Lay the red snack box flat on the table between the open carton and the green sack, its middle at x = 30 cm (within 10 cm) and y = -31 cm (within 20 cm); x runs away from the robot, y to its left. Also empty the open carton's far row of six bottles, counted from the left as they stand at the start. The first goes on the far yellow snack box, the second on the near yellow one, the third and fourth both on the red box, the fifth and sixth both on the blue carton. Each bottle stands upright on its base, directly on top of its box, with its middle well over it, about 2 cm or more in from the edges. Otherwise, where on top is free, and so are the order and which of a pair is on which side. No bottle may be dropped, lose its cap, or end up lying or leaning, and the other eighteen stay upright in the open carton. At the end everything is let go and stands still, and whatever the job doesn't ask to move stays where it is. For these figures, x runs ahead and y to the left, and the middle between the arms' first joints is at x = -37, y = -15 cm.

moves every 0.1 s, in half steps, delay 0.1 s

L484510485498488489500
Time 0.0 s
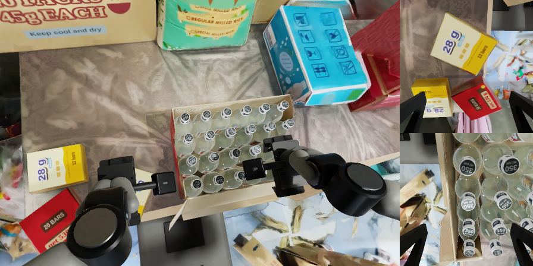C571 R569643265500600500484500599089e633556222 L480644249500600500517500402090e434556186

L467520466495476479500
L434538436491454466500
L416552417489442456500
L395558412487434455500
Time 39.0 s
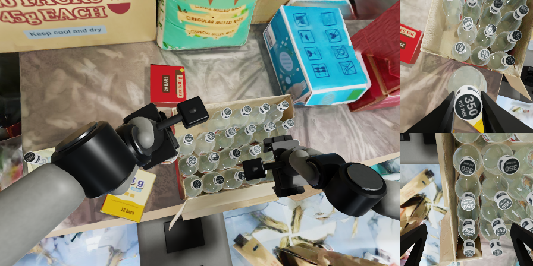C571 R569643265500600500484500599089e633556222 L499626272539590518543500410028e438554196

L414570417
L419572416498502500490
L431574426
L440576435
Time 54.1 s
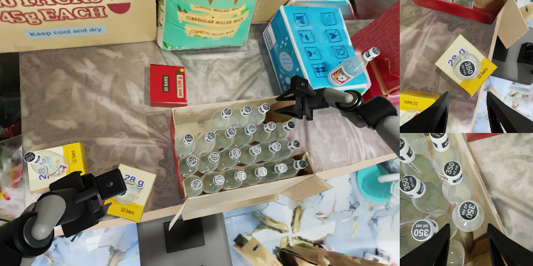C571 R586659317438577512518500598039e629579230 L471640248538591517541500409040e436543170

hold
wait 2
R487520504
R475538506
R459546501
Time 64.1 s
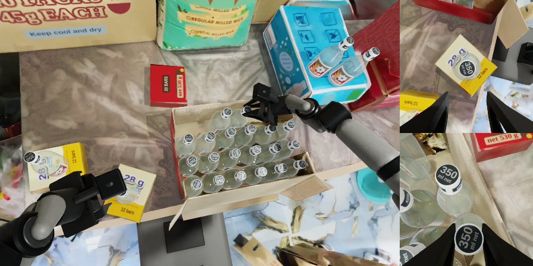C571 R564668315436575512518500598027e623587234 L471640248538591517541500409040e436543170

R500502500500500500473
R500500500500500500473
R500476500
R500452500
R502402502
R499356508
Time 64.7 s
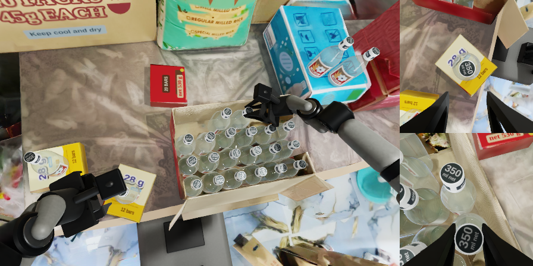C571 R564665313437577511519501598027e624584233 L471640248538591517541500409040e436543170

R498328514
R498328512
R492342511
R486350512504502501490
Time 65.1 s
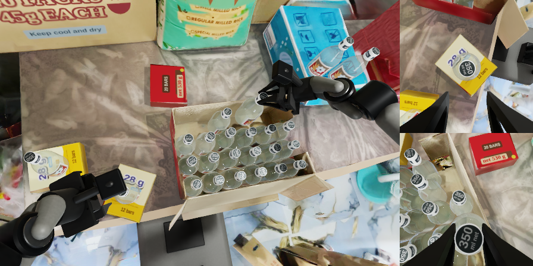C571 R565635314437577512520502598027e629568231 L471640248538591517541500409040e436543170

R448392522506512503490
R412428530506518503490
R370462539505526505490
R341470541503530507490
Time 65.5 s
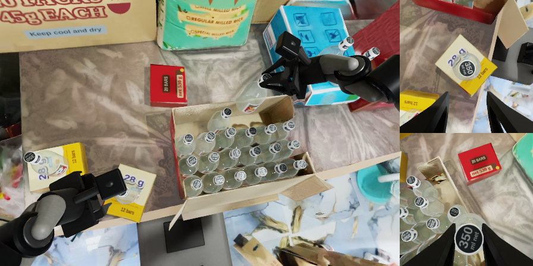C571 R553624319441578521535501593027e623566235 L471640248538591517541500409040e436543170

R336476546505530505490
R340484547507530505490
R351512544505526505490
R356538537503520507490
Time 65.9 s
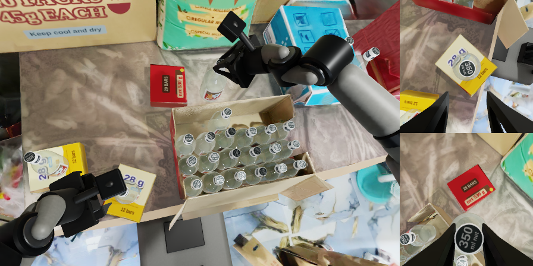C571 R525626329448577536556499583027e603577248 L471640248538591517541500409040e436543170

R363562530501514504490
R371564533504514503490
R381560533505512505490
R384556527505510507490
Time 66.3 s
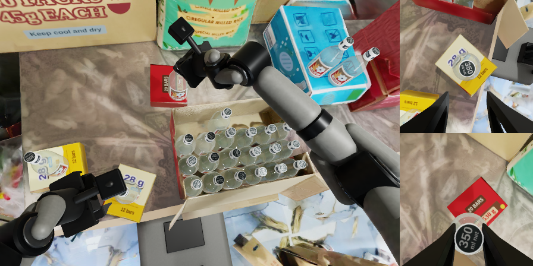C571 R507643335453578541565499576027e582586252 L471640248538591517541500409040e436543170

R417542515503504507490
R449528502503498507490
R473502504503496507490
R487486508
